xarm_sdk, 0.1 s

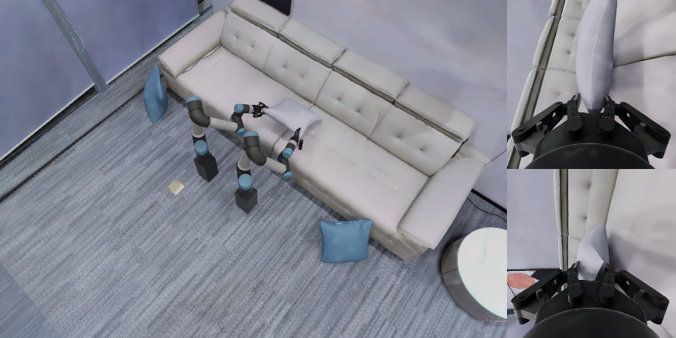R 599 -327 614, 94 25 -25, -21 -15 -97, 46. L 590 26 619, 76 -42 -50, -60 -14 -79, 45. Camera -813 -1030 2933, 35 30 -89, 64 -76 0
right.set_servo_cartesian([599.2, -326.8, 614.3, -104.2, -4.8, -73.6])
right.set_gripper_position(455)
left.set_servo_cartesian([589.6, 25.6, 618.9, -122.4, -21.0, -106.1])
left.set_gripper_position(452)

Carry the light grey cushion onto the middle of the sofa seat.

right.set_servo_cartesian([605.1, -319.4, 599.8, -102.3, -5.3, -73.8])
right.set_gripper_position(64)
left.set_servo_cartesian([595.5, 28.8, 600.2, -120.8, -20.5, -106.6])
left.set_gripper_position(102)
